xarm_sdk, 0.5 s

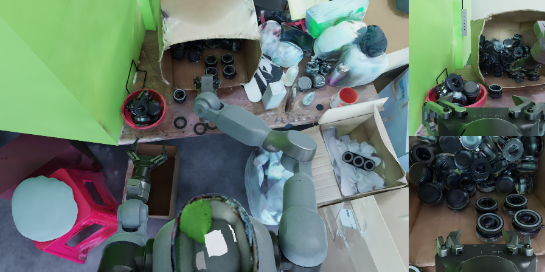R 726 -40 75, 77 -6 -63, -8 -100 0, 73. L 421 198 156, 96 -17 -24, -18 -98 0, 103. Camera 33 9 1257, 33 -1 -94, -7 -100 -1
right.set_servo_cartesian([726.1, -39.6, 75.4, -179.7, -50.7, -4.6])
right.set_gripper_position(602)
left.set_servo_cartesian([421.4, 197.8, 155.6, -179.2, -76.1, -10.9])
left.set_gripper_position(850)

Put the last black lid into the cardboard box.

right.set_servo_cartesian([635.4, 75.1, 66.9, -179.7, -50.1, 26.2])
right.set_gripper_position(607)
